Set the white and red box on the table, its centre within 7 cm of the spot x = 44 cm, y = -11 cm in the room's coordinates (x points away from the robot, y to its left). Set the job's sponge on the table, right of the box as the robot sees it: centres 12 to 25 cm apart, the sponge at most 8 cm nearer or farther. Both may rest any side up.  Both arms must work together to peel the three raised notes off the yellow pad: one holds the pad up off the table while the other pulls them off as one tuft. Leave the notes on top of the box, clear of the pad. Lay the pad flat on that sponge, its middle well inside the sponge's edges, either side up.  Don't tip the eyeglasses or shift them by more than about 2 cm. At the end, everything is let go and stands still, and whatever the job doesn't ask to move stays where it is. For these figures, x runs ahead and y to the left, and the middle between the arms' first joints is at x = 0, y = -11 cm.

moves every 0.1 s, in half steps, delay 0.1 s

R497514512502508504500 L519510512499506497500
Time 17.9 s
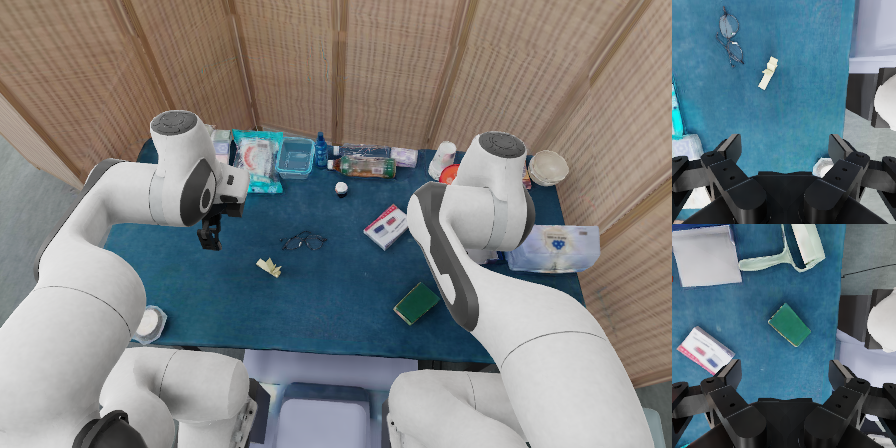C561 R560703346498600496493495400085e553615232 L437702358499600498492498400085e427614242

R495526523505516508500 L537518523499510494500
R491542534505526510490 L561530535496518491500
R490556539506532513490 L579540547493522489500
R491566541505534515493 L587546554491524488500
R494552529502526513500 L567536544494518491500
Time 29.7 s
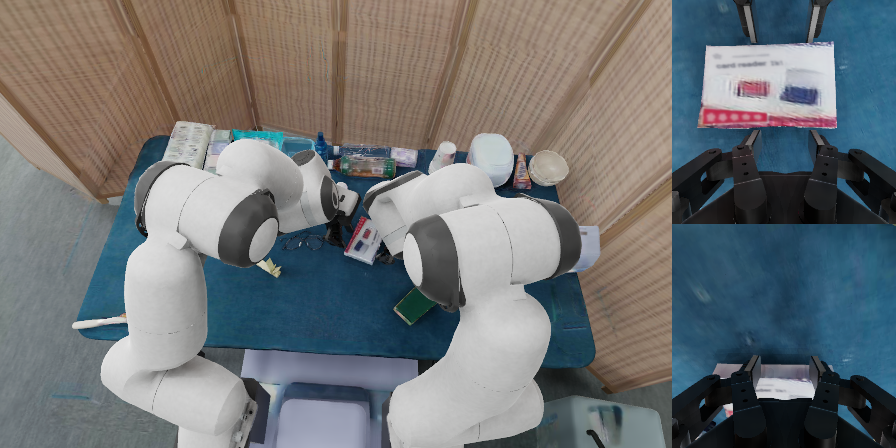C561 R535768378468593516461502408049e548617306 L509769388534593487462501408047e453627324

R451488451497470505500 L477480415497472501500
R445488452497468505500 L474478416497470498500
R450488460497472505500 L480480429497474498500
R444488461495474504500 L477480434498478499500
R444488465495474504500 L479480442499482497500
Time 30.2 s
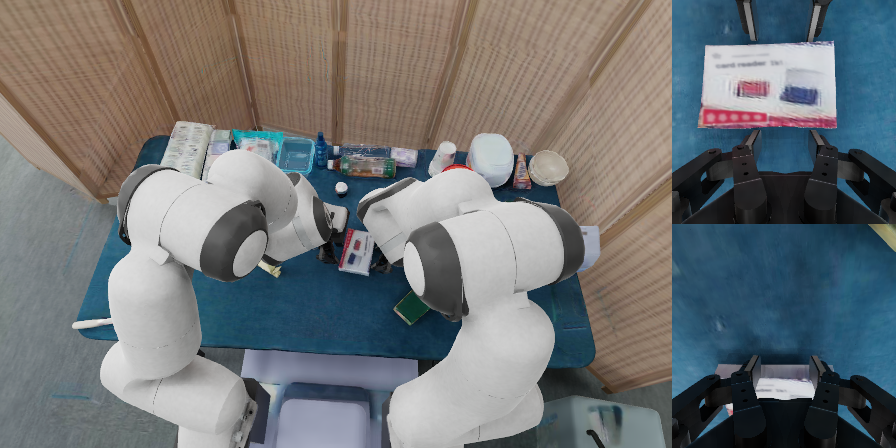C561 R530768371465593510476502403049e548616303 L502769376535593493479500402047e450621318

R450490471496478502500 L485480453499486497500
R455500477497482505500 L493490463499490497500
R462508481497486505500 L501498472499496497500
R470514484495490504500 L506506478499498494500
R471520487495494504500 L509508482
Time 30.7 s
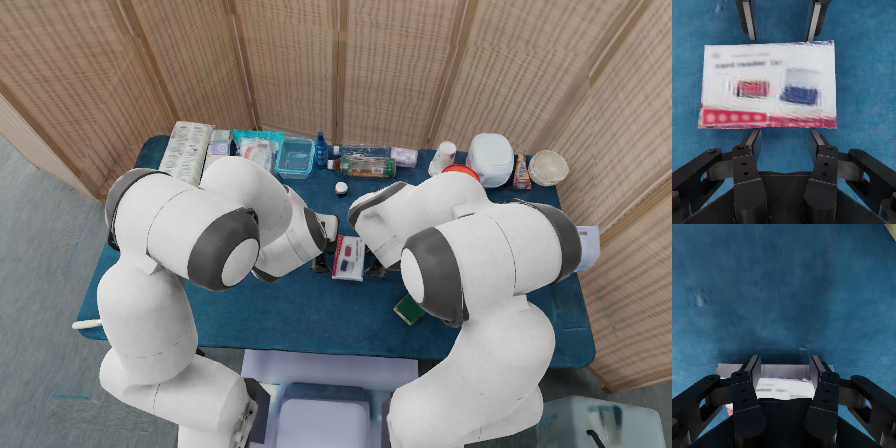C561 R525768368465593507487502401049e547616302 L497769370536593496489500401047e449619314

R472524488495494504500 L509512485498500496500
R475522491495496504500 L512510489
R477522495496496502500 L512512491499498497500
R477524500 L513514494
R476522501 L513514494
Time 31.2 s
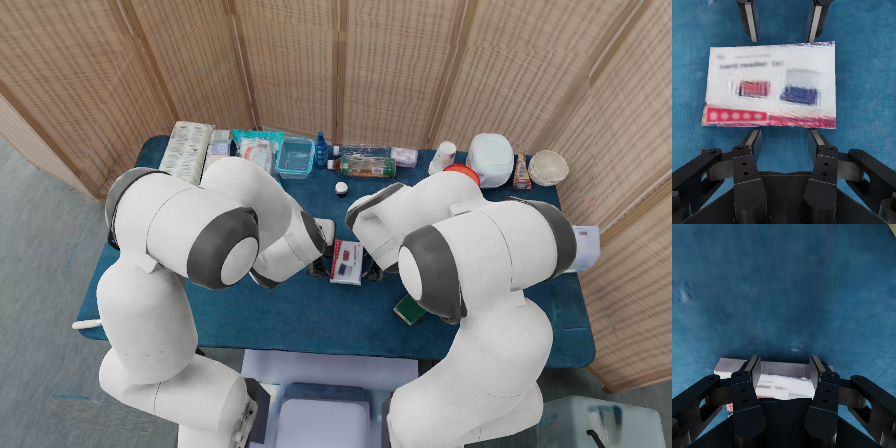C561 R523770366464593505489501401049e546616304 L495771368536593497491500400047e448619315

R477520502 L515512495
R481516505 L517508496
R483512504 L521504497
R483510504 L521502497
R485510505 L522502499
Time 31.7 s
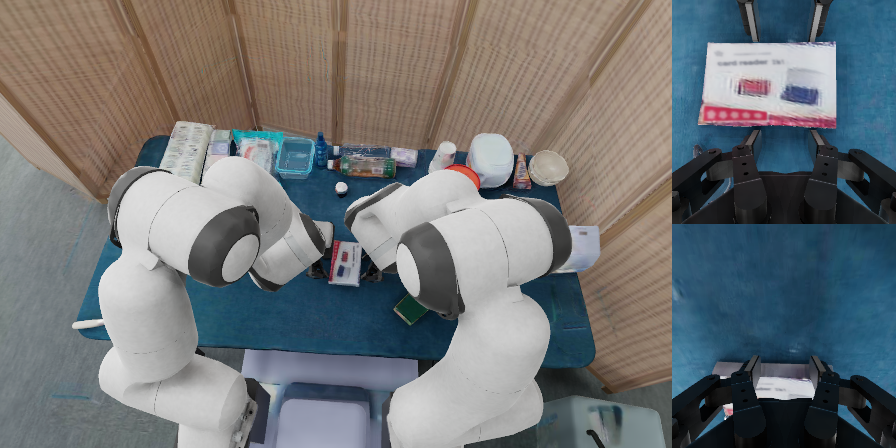C561 R522771366463593504490501401049e546617305 L494772368536593497491500400047e448620316

R483510504 L520502498
R483508504 L520500498
R485504502 L521498501
R485502502 L521496501
R485502502 L521496501
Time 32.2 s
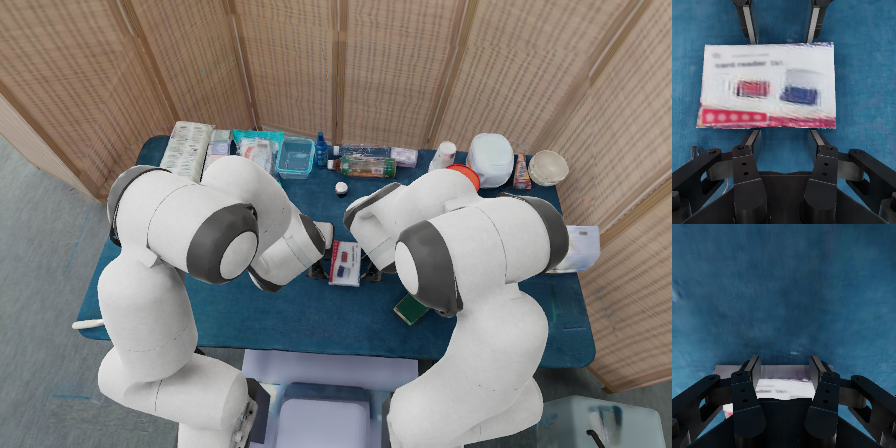C561 R522772366464593504490501401049e545618306 L494773367536593497491500400047e448620317

R485502502 L521496501
R485502502 L521496501
R485502502 L521496501
R485502502 L521496501
R485502502 L521496501
R485502502 L521496501
R485502502 L521496501
R492504502 L513498501
R499504502 L506498501
R509502501 L497498505
R520502503 L487496506
R528498501 L477492507
R538494500 L469488509
R542478497 L465474507
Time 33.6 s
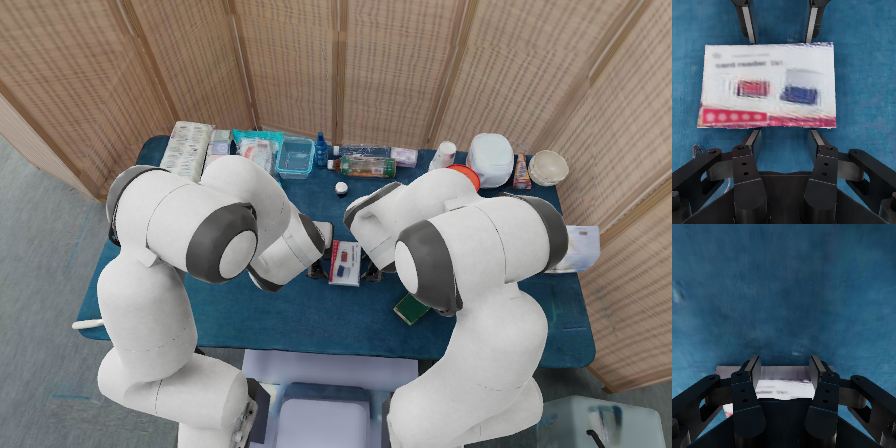C561 R523772367464593505490501401049e546618306 L494772368537593497491500400047e447620317

R542464493 L464460506
R536436492 L466434502
R529412487498498503500 L468414499
R540386470497488501500 L455386493497504501500
R554372451497478498500 L439366488497508501500
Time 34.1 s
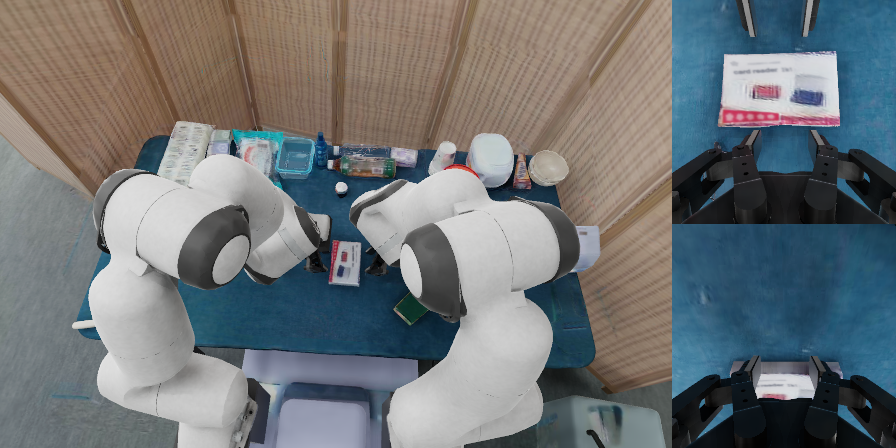C561 R525766370463593504492501400049e547615302 L494766371539592497490501401047e445617312

R568394436498472496509 L412380486496516500500
R576420427499470494509 L390402484495522497500
R574452426497470493506 L383430480493522496500
R575476424497468493506 L376462480493528496500
R575488424497464493506 L375482481493534496500
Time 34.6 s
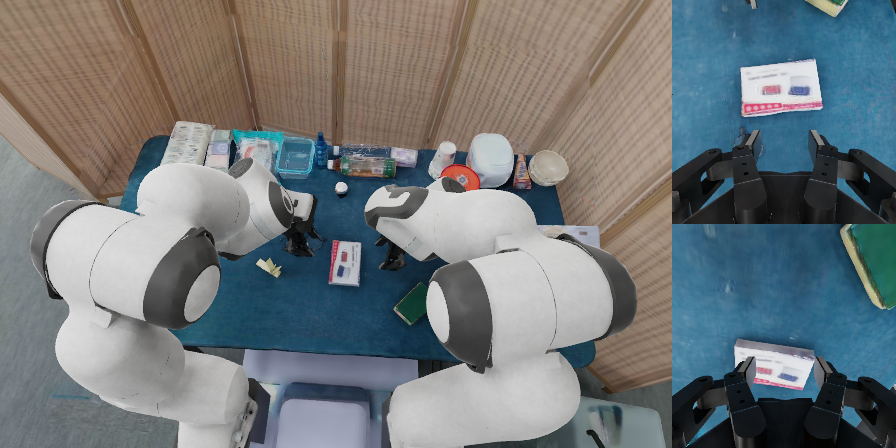C561 R532751366465594499510503401059e552609286 L484748373543590492479501402047e438610297

R571494431497466493500 L387494482493532496500
R573494432497464493507 L389496485493534493500
R573494432498462492507 L389494493494536491500
R568492436500466493500 L397496495493532493500
R569492434499466494514 L394510500493530493500
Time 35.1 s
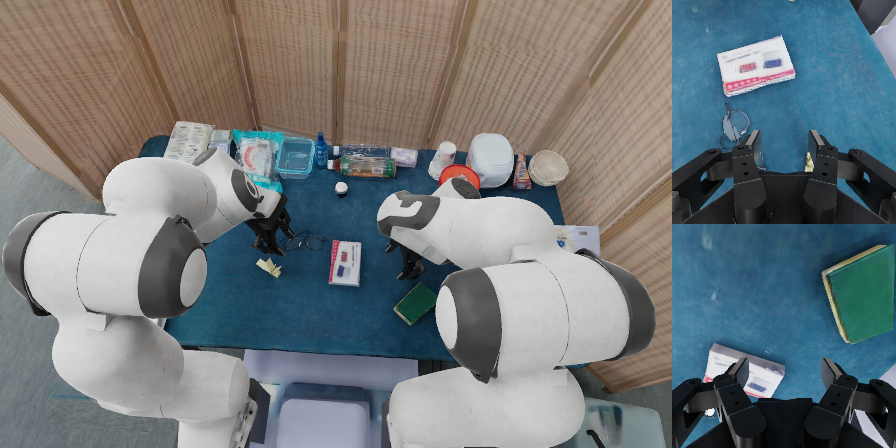C561 R541751359470595492532503405071e555608282 L467746372545587481460501408047e433610297

R568492432499464494514 L391522501491528495500
R568492432497466493511 L392530499491528495500
R573494428498464492500 L402542498492520497500
R573496428498464492500 L416546495493514500500
R570498428499466494500 L430546492492508502500
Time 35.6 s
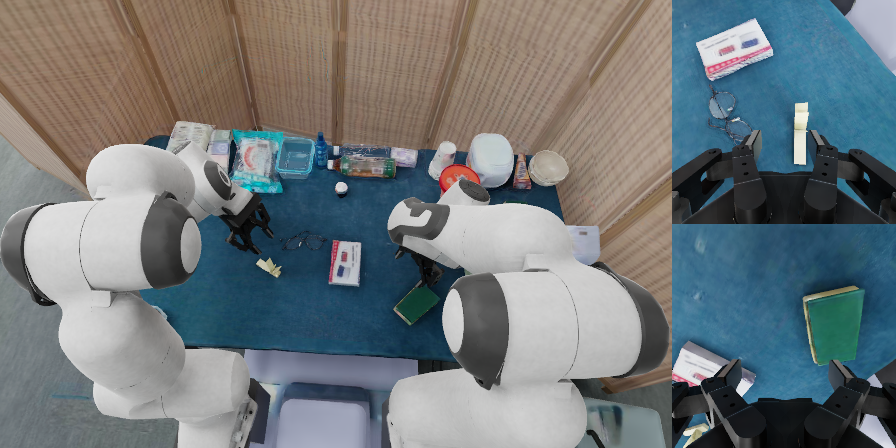C561 R550752353476596487554502416085e556608278 L451750374546585474447503415047e430612305

R555496438498476496500 L448532489493506503500
R546502444498484496500 L460520489493506503500
R542506448497490498500 L464508490495504504500
R539510451497492498500 L467502489495504504500
R540512454498494496500 L467500489497504505500
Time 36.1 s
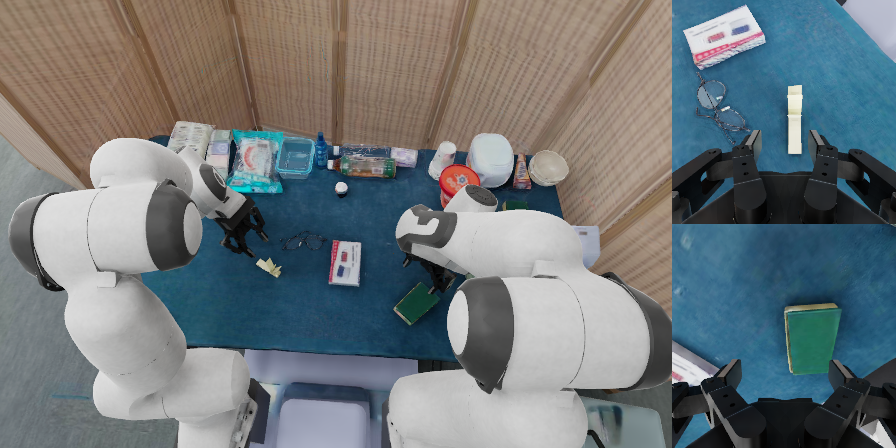C561 R555752349478596485562502421085e557608277 L448754374546584473446503416047e428614310

R539514456498494496500 L466500486495504504500
R540516459498496496500 L472500488
R539518460499496494500 L483498489
R540518461499496494500 L494498494
R537516464499496494500
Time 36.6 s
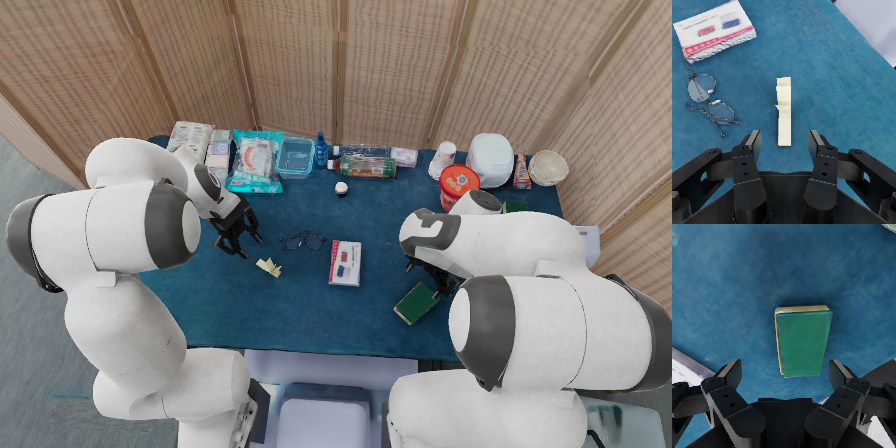C561 R557754347478596484563502423085e557608277 L444754373545585470445500417047e428614310

R533512466 L504498500
R529510469
R528508470
R527508472
R527508472
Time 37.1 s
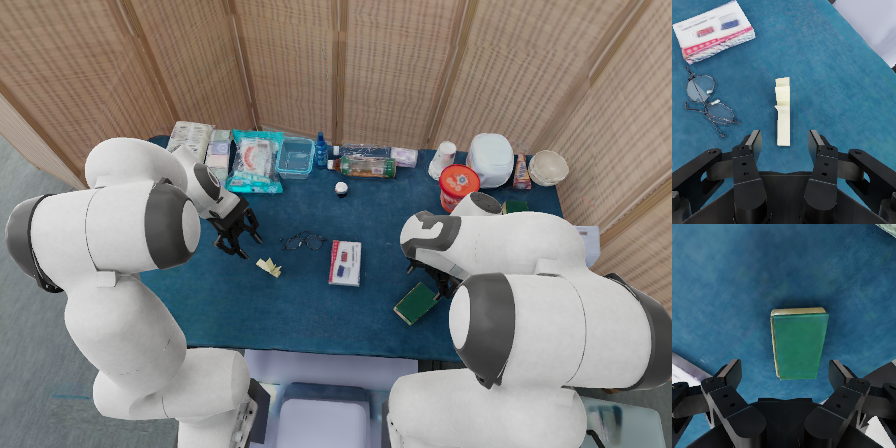C561 R558755346479596484564502423085e558608277 L444754373545584470444500417047e428614310

R523506474
R516502482
R506496490
R501494498
R496492502
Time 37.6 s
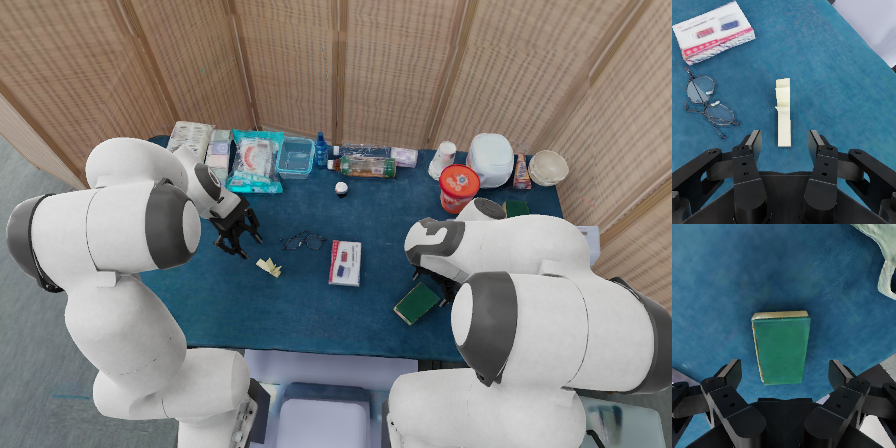C561 R562757342481597483565499424085e558608277 L444754373544584470444500417047e428614310

R496494502
R497496501
hold
hold
hold
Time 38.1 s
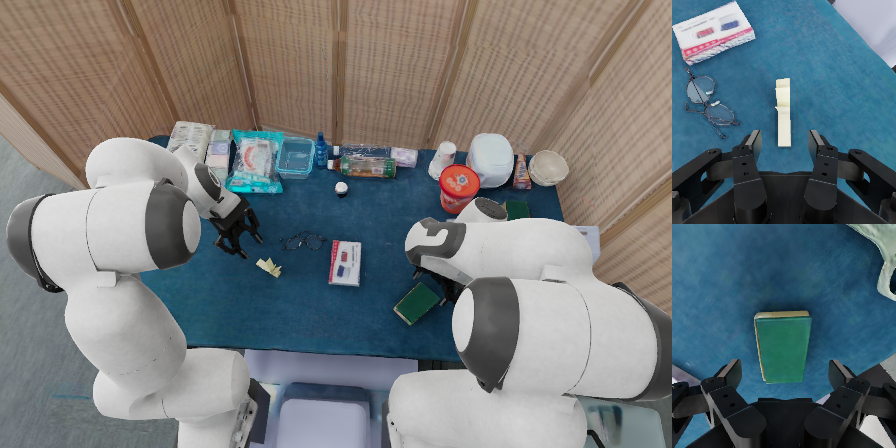C561 R562756342481597484565500424085e558608276 L444754373544584470444500417047e428614310

hold
R492520497 L503520499
R486538496 L507542497
R482554496 L509558496502502501500
R479564496 L512570496
R482554498 L513560498
R484552499 L513554501
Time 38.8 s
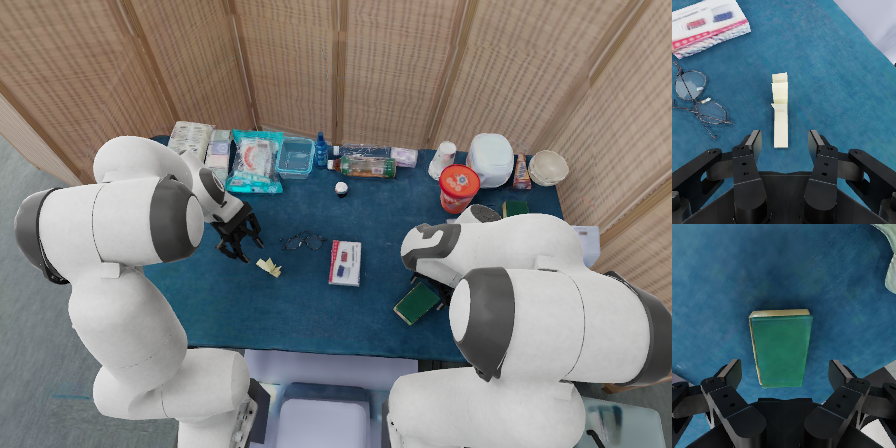C561 R560761340481597484565500424085e558608280 L445760372543584468444497417047e428616314

R485548502 L512548503507500497500
R485546505 L511542505507500497500
R487538506 L509534505507500497500
R488534504 L509532505507500497500
R489532507 L509530508507500497500
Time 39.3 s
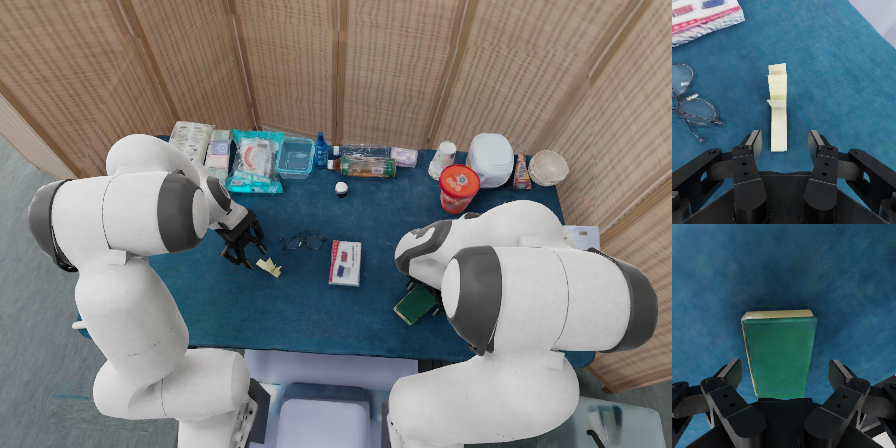C561 R559767339481597483565500424085e557610288 L446766370543584467443497418047e428619319

R489530507 L509530508507500497500
R489532507 L510530506507500497500
R489532507 L509532508507500497500
R489530507 L509528508507500497500
R489524510 L508524510507500497500
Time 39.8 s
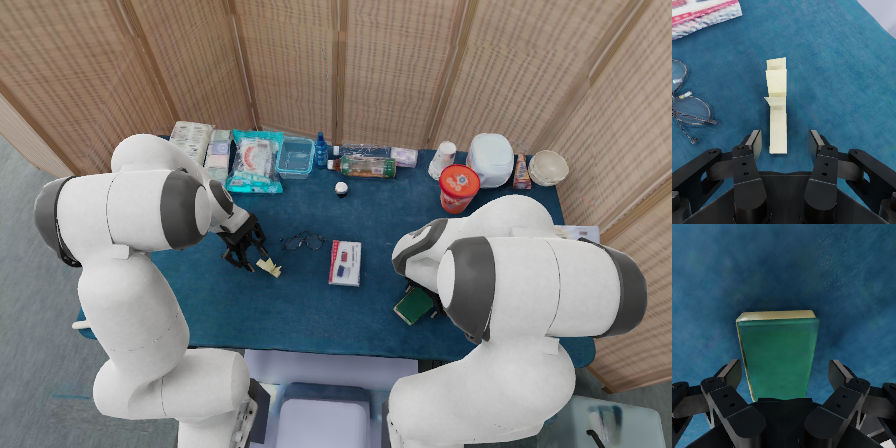C561 R558770338481597483565500424085e557611291 L446769370543584467443497418047e429620321

R491520511 L508518510507500497500
R490516513 L507514511507498497500
R492514514 L507512511507498497500
R492512514 L505512510507500497500
R492512514 L505510508506500499500
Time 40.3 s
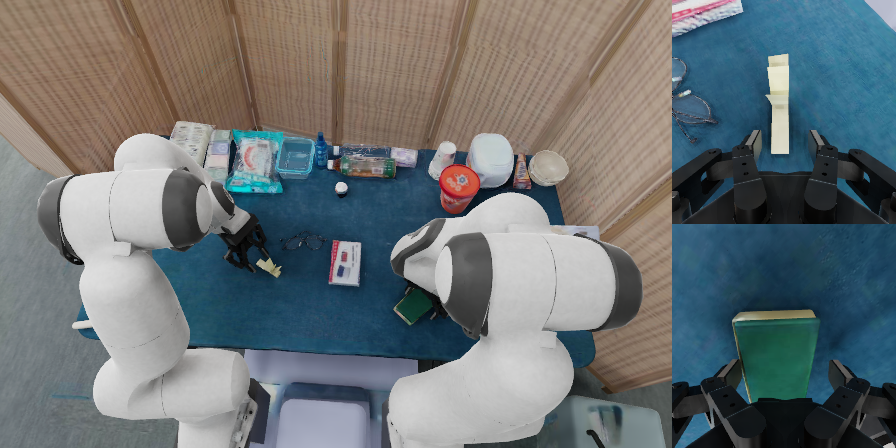C561 R558771338481597483565500424085e556611293 L447771370543584468444498417047e429621322

R493512512 L502508504
R495510509 L502504501
R499508506
R501504503
hold
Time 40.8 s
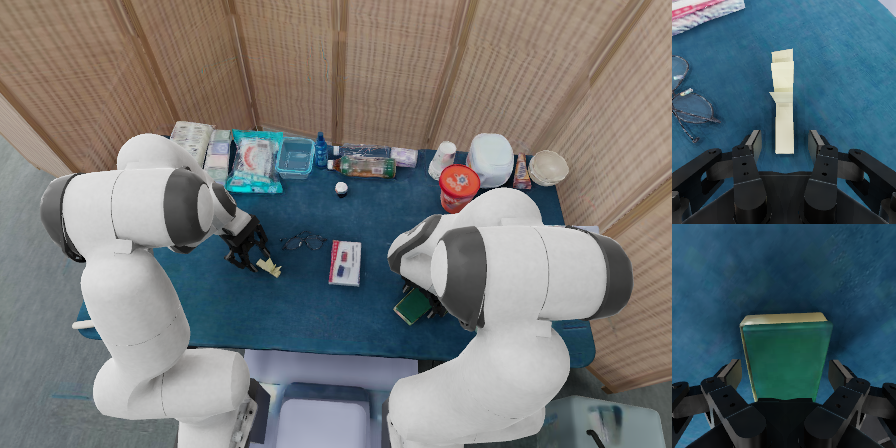C561 R557773340481597483565500424085e556612296 L447772371544585470443500418047e429621323

hold
R501496498
R501496498
R501496498
R501496498
R501496498
R501496498
R501496498
R501496498500500500487 L500496500500500500485
R501496498500500500487 L500496500500500500485
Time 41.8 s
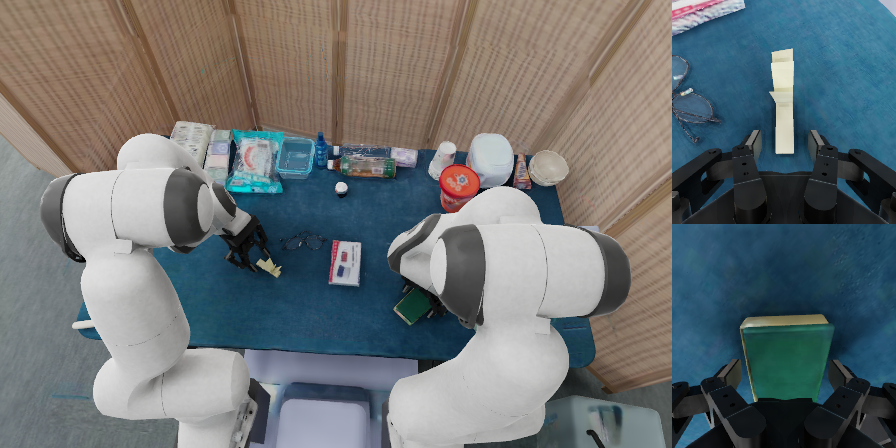C561 R557773340481597483565500424083e556613296 L447772371544585470443500418045e429621323

R501496498500500500465 L500496500500500500460
R499496497499500502474 L500496500500500500464
R500498496499500502475 L500496500500500500468
R500498496499500502484 L498496499500500500474
R501500494499500502495 L499498497500500500483
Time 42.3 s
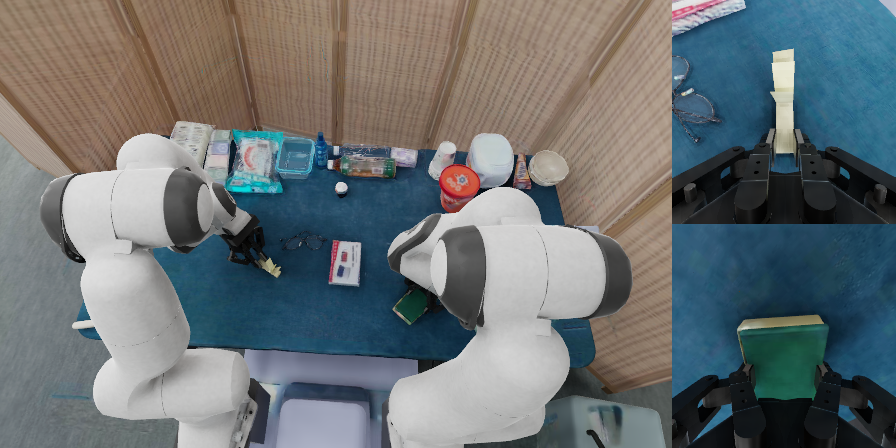C561 R557773340481597484565500424049e556612296 L447772371544585470443500418017e429621323

R501500494 L499498497500500500484
R500500496 L499498497500500500484
hold
hold
hold
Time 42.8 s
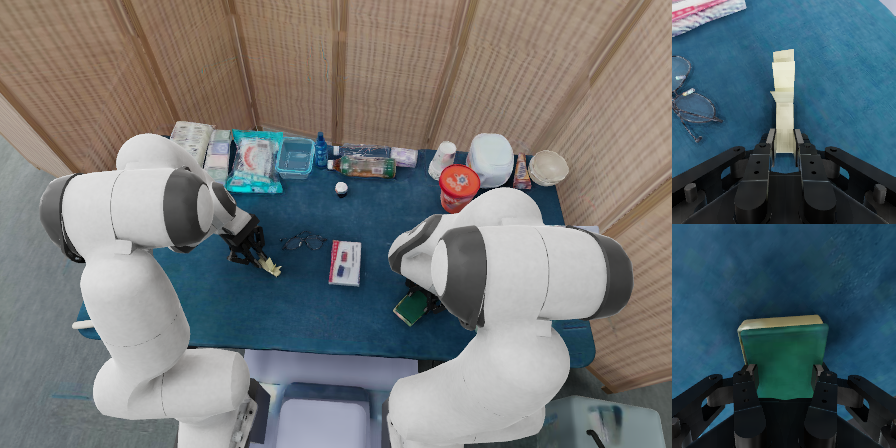C561 R557773340481597483565500424046e556612296 L447772371544585470443500418016e429621322

L499500497
hold
R499488502 L499488497
R501476503 L499476497
R504448505 L498448499
